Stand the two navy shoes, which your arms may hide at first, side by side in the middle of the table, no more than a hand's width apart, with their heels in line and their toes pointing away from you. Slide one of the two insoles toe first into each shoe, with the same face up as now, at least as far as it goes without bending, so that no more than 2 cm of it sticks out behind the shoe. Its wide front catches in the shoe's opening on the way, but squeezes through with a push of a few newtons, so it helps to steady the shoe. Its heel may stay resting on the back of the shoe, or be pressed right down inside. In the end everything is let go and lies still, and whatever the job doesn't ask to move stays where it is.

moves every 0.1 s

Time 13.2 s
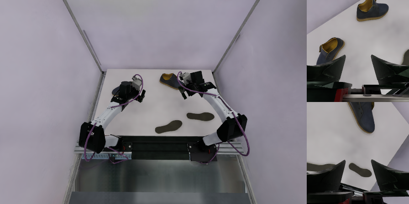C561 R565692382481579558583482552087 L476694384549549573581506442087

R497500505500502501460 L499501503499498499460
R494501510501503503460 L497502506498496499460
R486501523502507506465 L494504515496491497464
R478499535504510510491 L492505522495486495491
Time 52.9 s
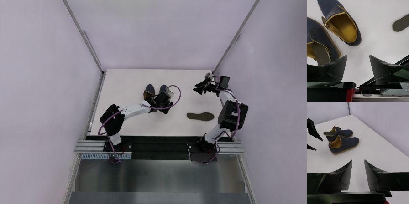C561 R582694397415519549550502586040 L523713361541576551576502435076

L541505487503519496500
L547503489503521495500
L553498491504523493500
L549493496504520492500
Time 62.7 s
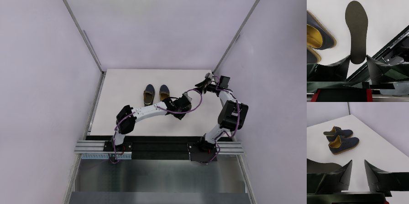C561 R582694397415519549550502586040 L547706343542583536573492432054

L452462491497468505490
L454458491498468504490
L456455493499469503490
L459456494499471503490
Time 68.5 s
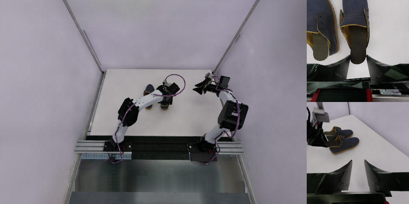C561 R582694397415519549550502586040 L525714373507586550599500486054

L499504521506499499490
L499503520506499499490
L499502520505499499490
L499501519505499499490
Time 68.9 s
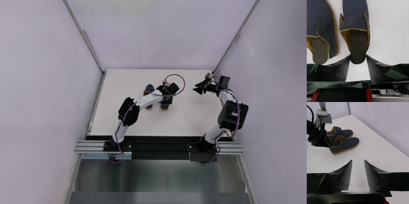C561 R582694397415519549550502586040 L525716376507585552599500485054

L499500517505498499490
L499498515505498499490
L499498514504498499490
L499498515504498499490
L499498514504498499490
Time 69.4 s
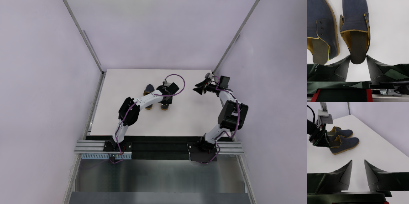C561 R582694397415519549550502586040 L525716377508585552599501485054

L499498514504498499490
L499497511504498499490
L499497508503498499490
L499497505
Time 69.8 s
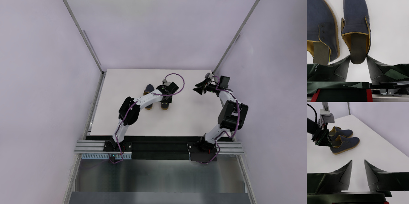C561 R582694397415519549550502586040 L525716379508584554599500486055

L499497503
L499498501
L499498499
L499498499
L499498499
L499498499
L499498499
L499499499
L499499499
L499499499
L499499499
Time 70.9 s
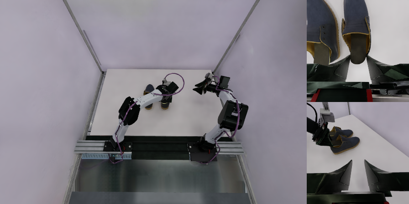C561 R582694397415519549550502586040 L525716380508583555599500487055

L499499499500500500522
L499499499500500500522
L499499499500500500521
L502500496
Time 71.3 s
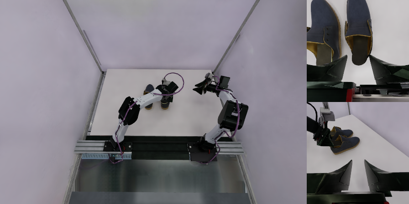C561 R582694397415519549550502586040 L523716382505582557599502488076

L504500494497502499500
L504500493497502499500
L504500493497502499500
L504494492499502499500
L503488491501502499500
L500471487506502499500
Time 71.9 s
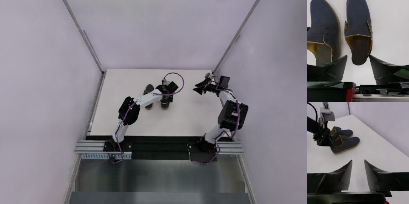C561 R582694397415519549550502586040 L524716381506582557599501488076

L498454481510501499500
L491441475516501499500
L484436473520500499500
L481451479517498501500
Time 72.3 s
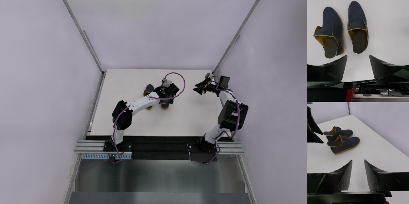C561 R582694397415519549550502586040 L522701373510575566599501484076

L485464489515497501500
L492482500510497501500
L493497502506497502500
L496500502503498502500
